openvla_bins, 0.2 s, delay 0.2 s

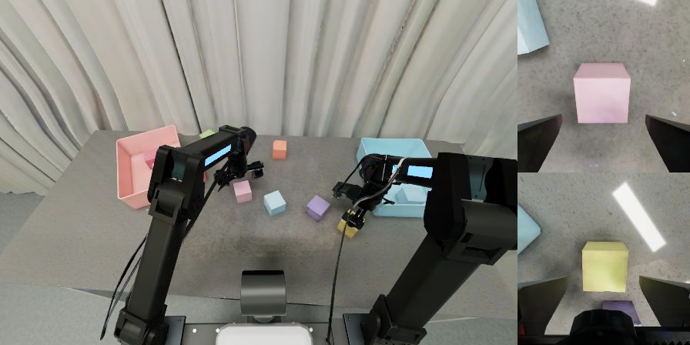R 322 142 719, 3 61 79, -67 60 -44, 83. L -66 36 809, 0 53 85, -97 21 -13, 84. Camera 759, -2 -60 -80

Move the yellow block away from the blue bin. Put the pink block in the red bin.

129 135 138 128 128 128 254 129 137 138 128 128 128 254
